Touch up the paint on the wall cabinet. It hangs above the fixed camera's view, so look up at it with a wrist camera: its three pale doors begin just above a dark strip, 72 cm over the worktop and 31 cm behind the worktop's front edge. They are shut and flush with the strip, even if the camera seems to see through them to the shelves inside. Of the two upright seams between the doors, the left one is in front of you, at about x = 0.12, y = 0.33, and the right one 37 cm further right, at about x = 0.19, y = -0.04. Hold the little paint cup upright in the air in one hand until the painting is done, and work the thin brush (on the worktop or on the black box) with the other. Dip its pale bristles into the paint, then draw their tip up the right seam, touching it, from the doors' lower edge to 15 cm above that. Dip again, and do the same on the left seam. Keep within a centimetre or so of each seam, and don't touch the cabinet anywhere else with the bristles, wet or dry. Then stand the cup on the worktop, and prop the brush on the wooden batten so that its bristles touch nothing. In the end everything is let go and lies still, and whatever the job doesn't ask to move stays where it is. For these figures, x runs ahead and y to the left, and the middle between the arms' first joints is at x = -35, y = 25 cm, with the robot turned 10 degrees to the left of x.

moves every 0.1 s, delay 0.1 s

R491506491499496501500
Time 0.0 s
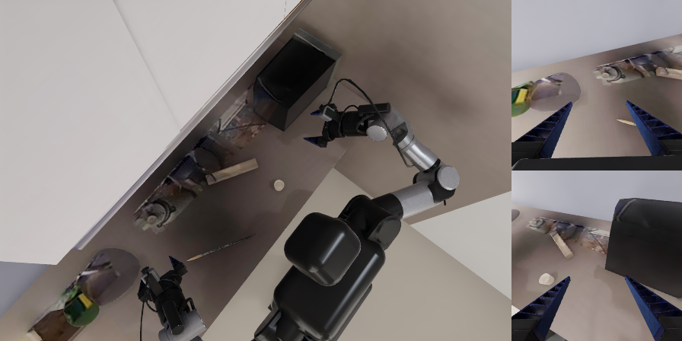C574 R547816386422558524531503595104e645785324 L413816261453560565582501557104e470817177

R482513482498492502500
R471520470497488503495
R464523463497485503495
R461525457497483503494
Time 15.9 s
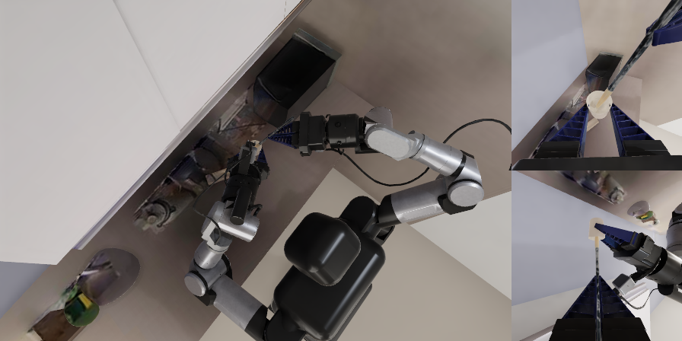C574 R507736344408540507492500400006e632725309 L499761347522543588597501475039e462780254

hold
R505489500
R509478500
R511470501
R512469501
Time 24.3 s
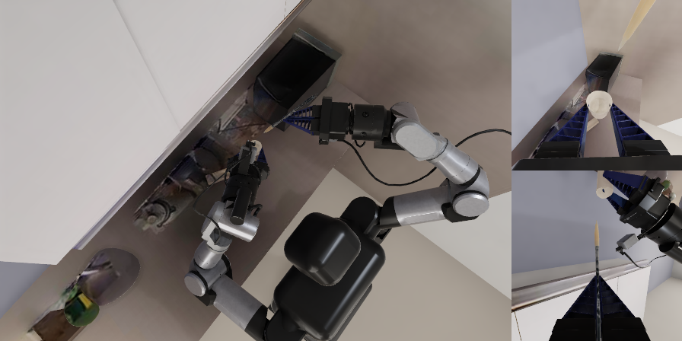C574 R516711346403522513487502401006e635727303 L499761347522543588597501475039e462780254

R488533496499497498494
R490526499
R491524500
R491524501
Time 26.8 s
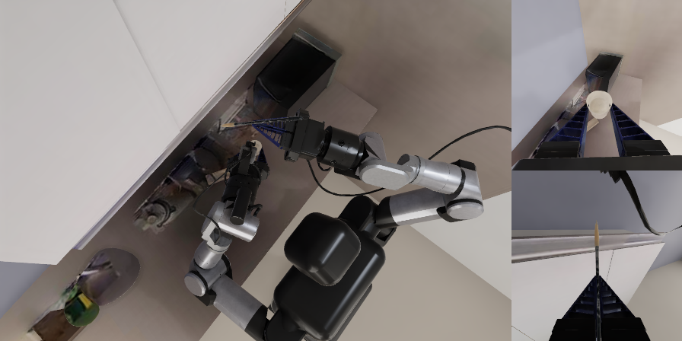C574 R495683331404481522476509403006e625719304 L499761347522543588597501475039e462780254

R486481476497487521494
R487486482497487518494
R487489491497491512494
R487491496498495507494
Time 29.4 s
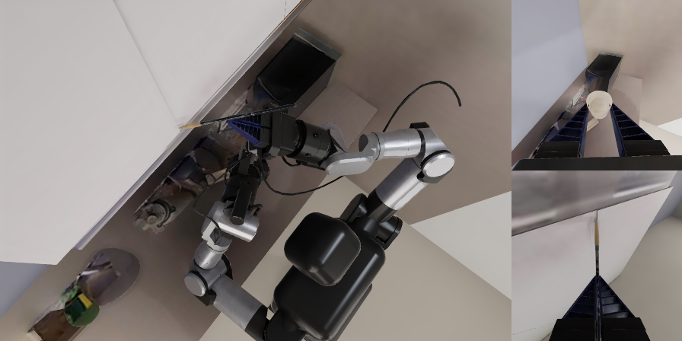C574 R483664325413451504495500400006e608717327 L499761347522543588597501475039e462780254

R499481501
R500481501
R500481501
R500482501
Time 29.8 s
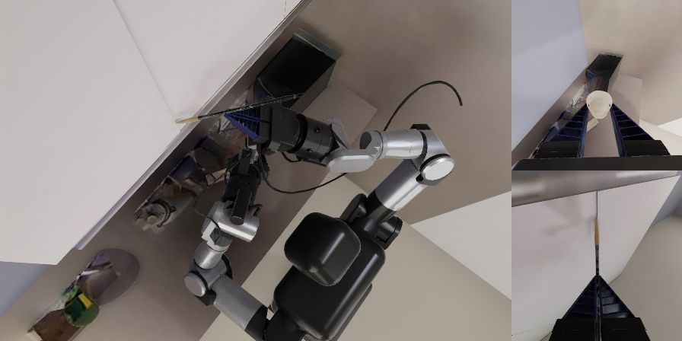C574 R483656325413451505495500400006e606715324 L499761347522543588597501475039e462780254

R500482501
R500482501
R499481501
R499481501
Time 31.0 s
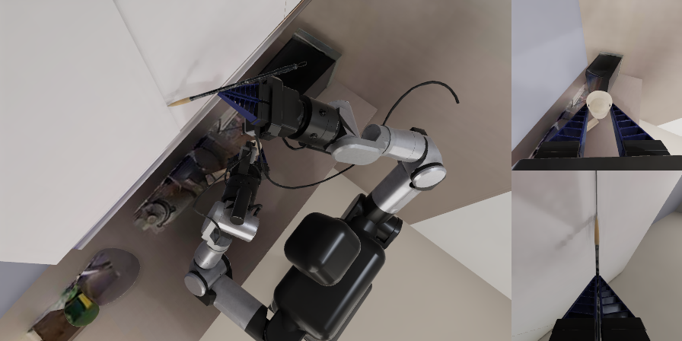C574 R482635325413451505495500400006e598710319 L499761347522543588597501475039e462780254

R499485500
R499487501
R499487501
R499489501
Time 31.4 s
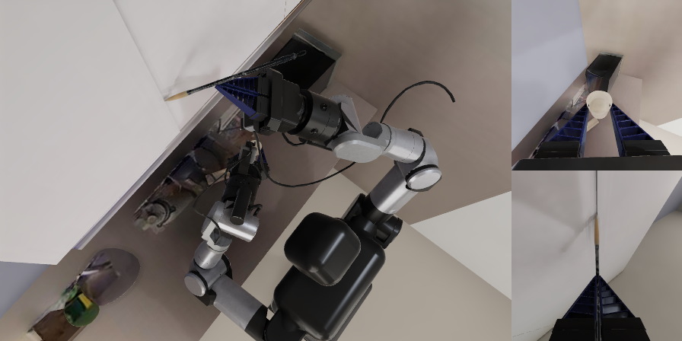C574 R481630325413451505495500400006e594709317 L499761347522543588597501475039e462780254

R499490501
R499492501
R499494500
R499497500
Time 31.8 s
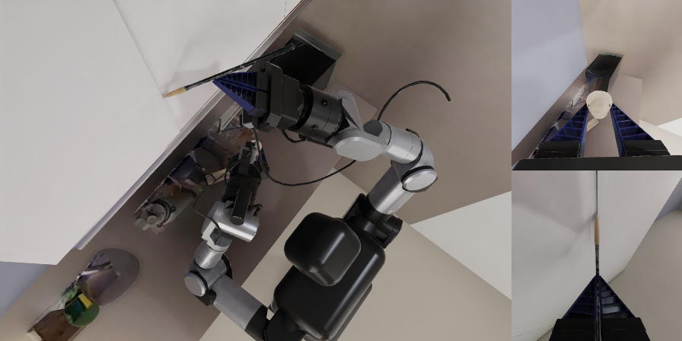C574 R481626325413451505495500400006e592708317 L499761347522543588597501475039e462780254

hold
hold
hold
R508502500499500500494 L498510494
R517503500497500500494 L495519488
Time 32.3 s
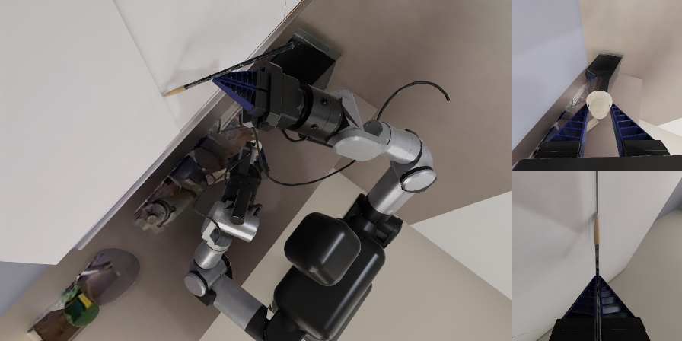C574 R481626325413451505495500400006e592708316 L499762347522543588597501475039e462781253

R517517502485497498494 L492531481500499500500
R510533504474495496494 L490537476
R501549507467494493494 L489542472
R498555511462492492494 L488543469500499499500
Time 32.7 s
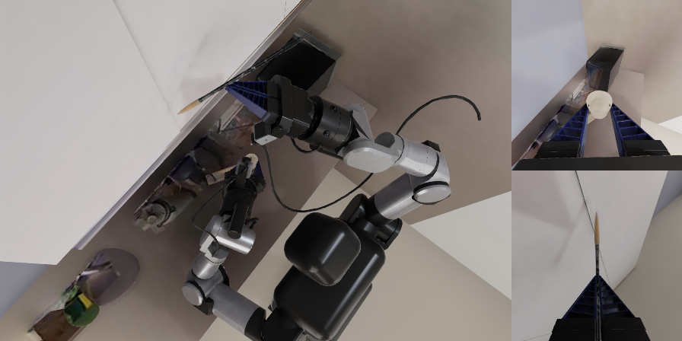C574 R485633326411455510500478402006e600707309 L496772340521543588597501476039e459790247

R496561512462491493494 L488544468
R495564511463492493495 L488544467
R493568510466492493495 L488544467
R494567508469492494495 L488544467500499500500
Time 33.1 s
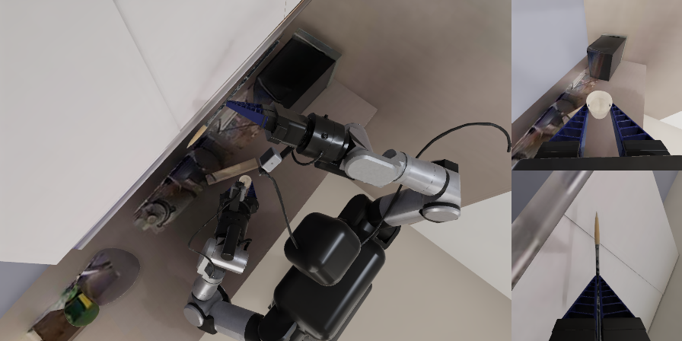C574 R483660330405475519507425434006e608708298 L490792326521543588597500477039e458809227

R494568508469493495495 L488544467
R494567506471494495495 L487544467
R495568505472494494495 L487545468500498499500
R495568506473494494494 L488546469
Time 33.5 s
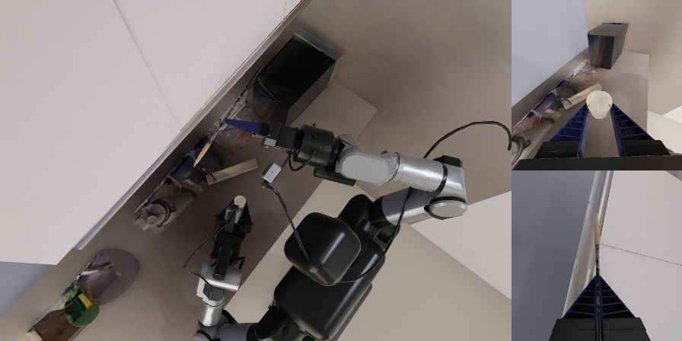C574 R481684332402488517506405469006e613710301 L486808314520542588597501477039e463821208

R496568505474495495494 L489547470
R495569504473495495494 L489548471
R496569502474496494494 L489550473499498499500
R497569503474497493494 L489552475499497498500
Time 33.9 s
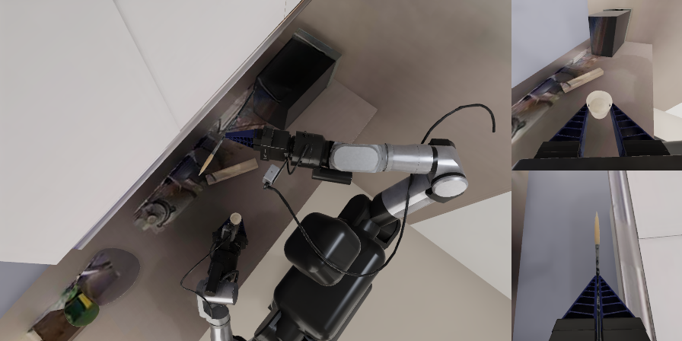C574 R479714335401502512500401512006e615715316 L481828301519542589598502478039e478828184

R499569502475497493494 L492550481499498498500
R500569502475498493494e497526544 L494547486
R501569502474499492494 L498537492
R502568502474500491494 L499530495
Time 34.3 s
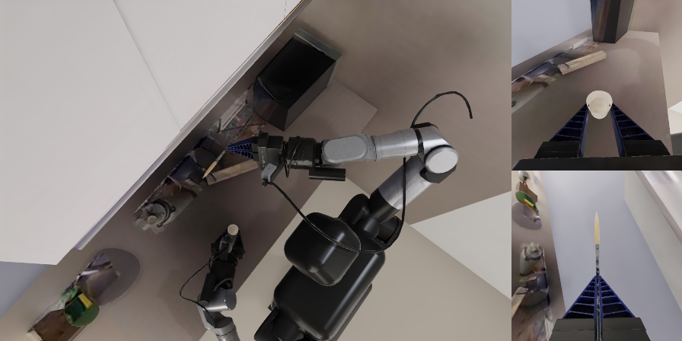C574 R478738337401513506491410543006e615723330 L478845295518542589598502479039e489829174

R503568503474501491495 L500520498
R505568503474502491494e494527528 L501515499
R507569504474505489494 L501511500
R508568504473506488494 L501511500
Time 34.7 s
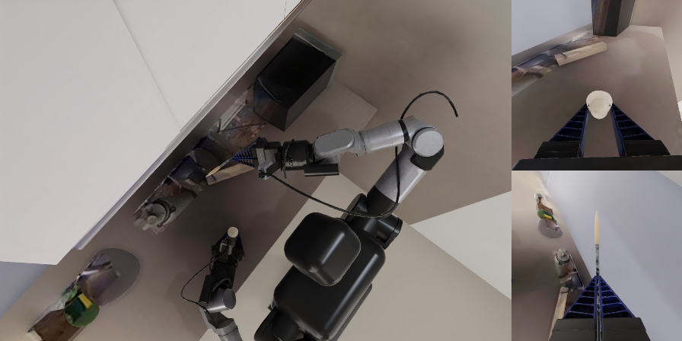C574 R480769338404528500482438577006e612733343 L477855294518542589598501480039e493830173

R510567505473509488495 L501507500
R511567506473511487494 L501503500
R512567505472515485495 L501501500500499500516
R513567506472520484495 L501501500500499500516
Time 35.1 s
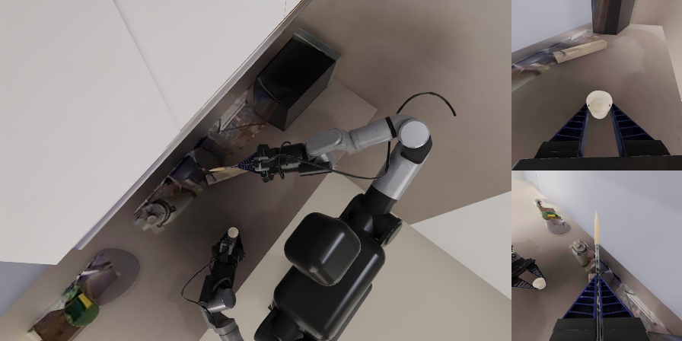C574 R484797340410544499488477597006e607737348 L477857294518542589598501480041e494830173

R512562506474525485495e473506512 L501497499500500500527
R511558505474528485495 L500495497500500500518
R506549501478530488495 L497485485500500500525e494487484
R503541503483531490495 L495477475500500500516e494480476
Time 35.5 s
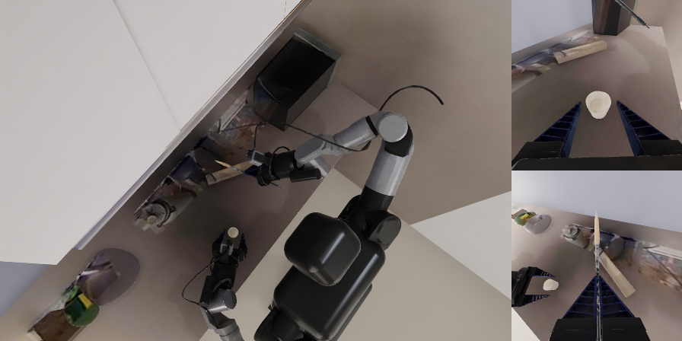C574 R488822343424564510526516595006e594738352 L477855292518542589598500480072e494829171

R498534500486530494495 L492470469500499501519
R496531502488531495495 L493468467499500501511
R493532503492531498495 L494475473499500501511
R491534506494531500495 L495483481499500501506
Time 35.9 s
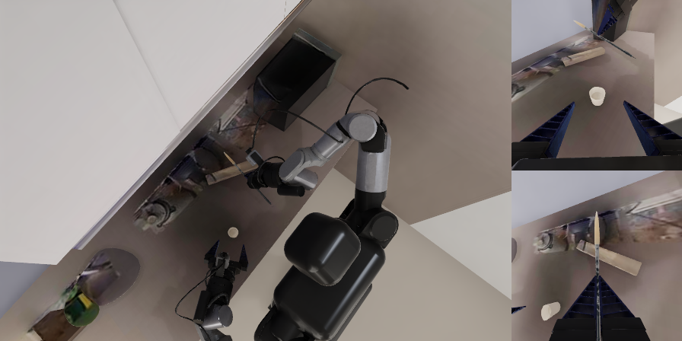C574 R488836344439574528567530568006e575741354 L475844281518542589598499480095e492820162

R492533505496521500495e461528501 L498492490
R493528507499512501495e475527502 L498498496
R497515505500506501495
R500505502
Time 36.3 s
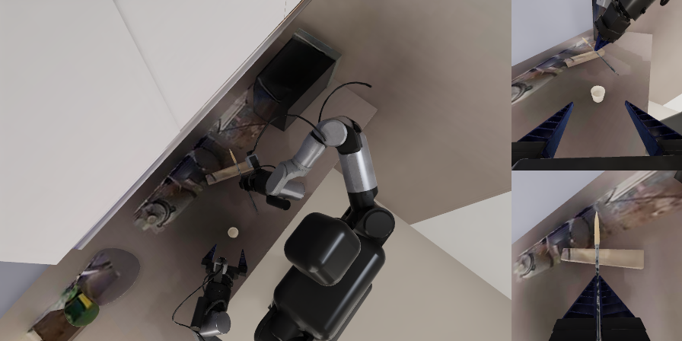C574 R485848346447575540582533546006e559750354 L474840277518542589598500480099e493817159

hold
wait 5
R499504501499500499495
R498508501497501499495
R498511501497501498495
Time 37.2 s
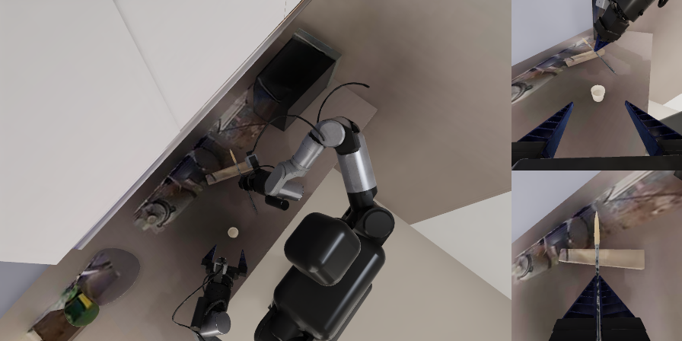C574 R484850347448575540583533545006e558751354 L474841277518543589598500480099e493817159

R498512501497500498495
R499511501
R501512502
R501508500499500499515
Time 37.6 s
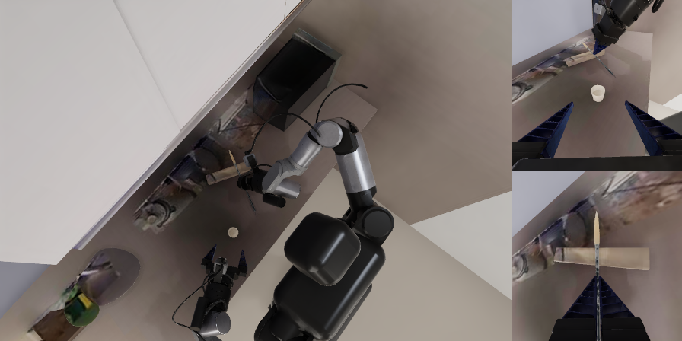C574 R483854347449577538584534543006e558753354 L474841277518543589598500480099e493817159

R502504500499500499515
R501501500500500499511e503505503
Re502505503
hold
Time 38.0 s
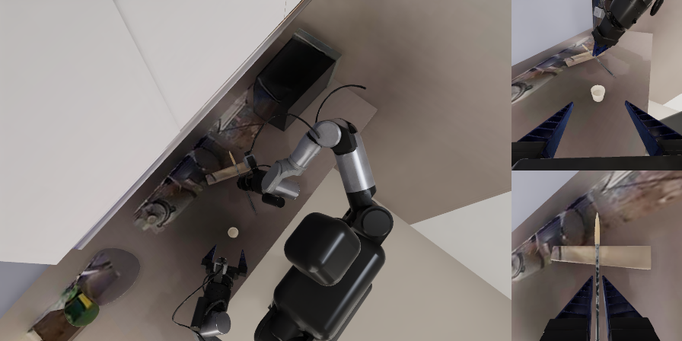C574 R484855347450578538584533543019e557754355 L474841277518543589598500480099e493817159

hold
hold
hold
hold
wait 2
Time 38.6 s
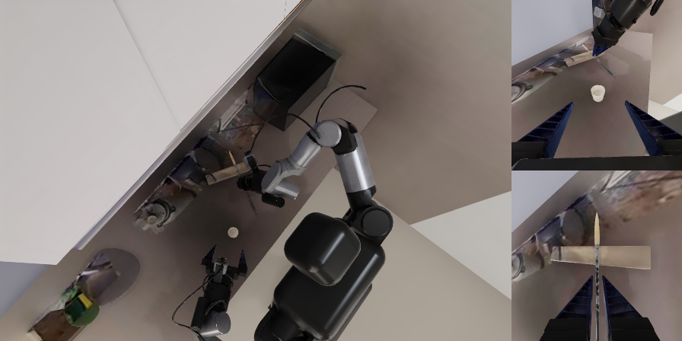C574 R484855347450578538584533543019e558755355 L474841277518543589598500480099e493817159

R501493500500500500509
R502485499500500500509
R502469496500500501528
R504458494500500501523
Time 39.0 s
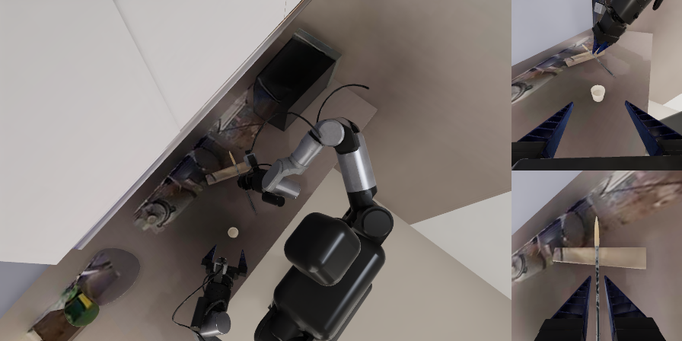C574 R485851347451579538585532542031e560752355 L474841277518543589598500480099e493817159

R503452494500499501538
R503452494501499501527
R502463496501499501536
R501475496500499501523
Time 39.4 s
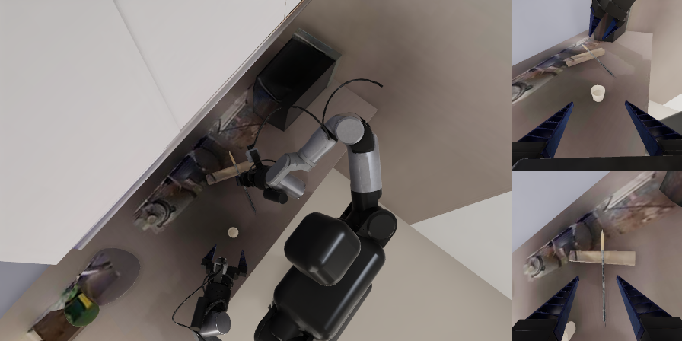C574 R487835346451578538585533542071e567742353 L474841277518543589598500480099e493817159

R501489498500500500513
R499496498
hold
Re501503502
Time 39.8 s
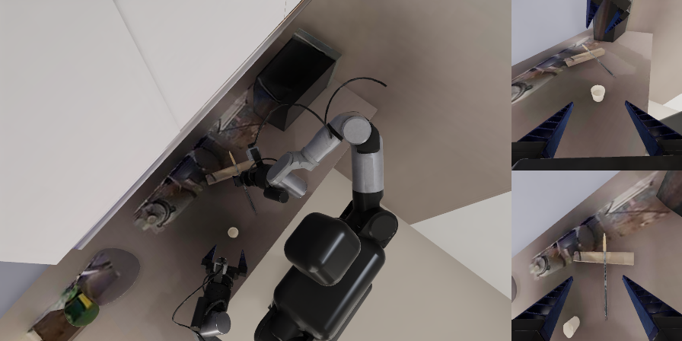C574 R487829345451578538585533542094e569739352 L474841277518543589598500480099e493817159

Re502503502
hold
hold
hold
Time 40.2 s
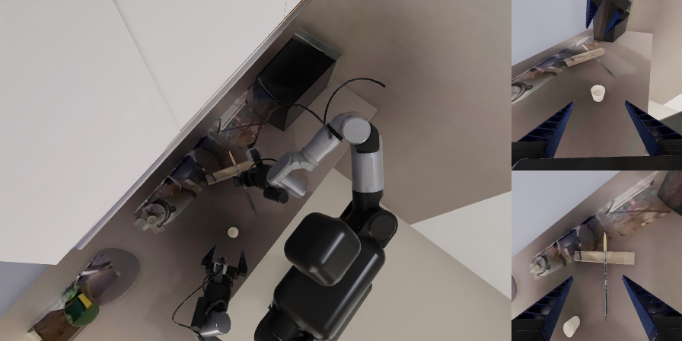C574 R487829345451578538584533542094e569740352 L474841277518543589598500480099e493817159

hold
hold
hold
hold
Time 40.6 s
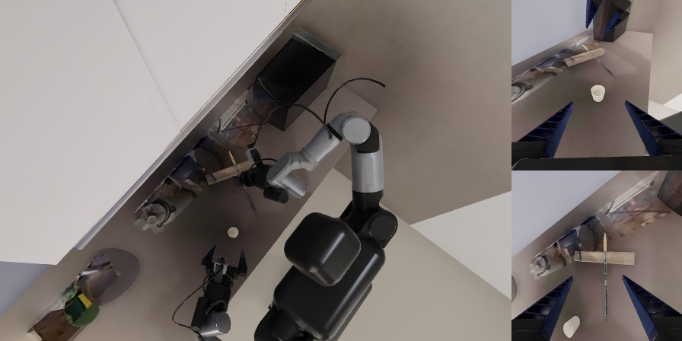C574 R487829345450578538584533542094e569740352 L474841277518543589598500480099e493817159

hold
hold
hold
hold
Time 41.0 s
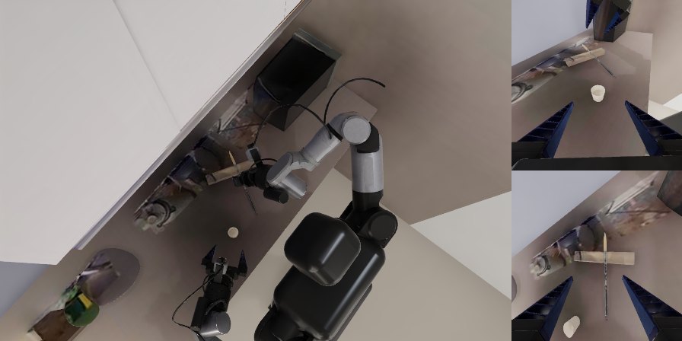C574 R487829345450578538584533542094e569740352 L474841277518543589598500480099e493817159

hold
hold
hold
hold
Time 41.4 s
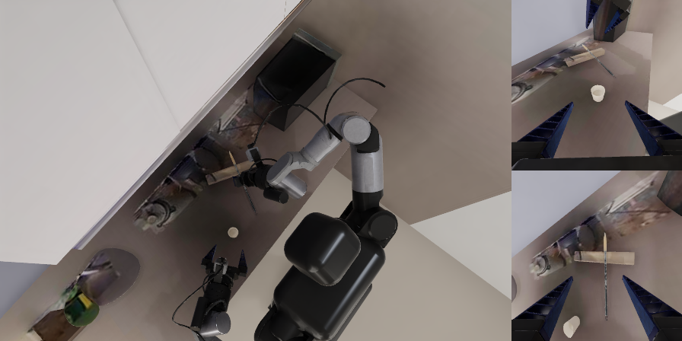C574 R487829345450578538584533542094e569740352 L474841277518543589598500480099e493817159

done
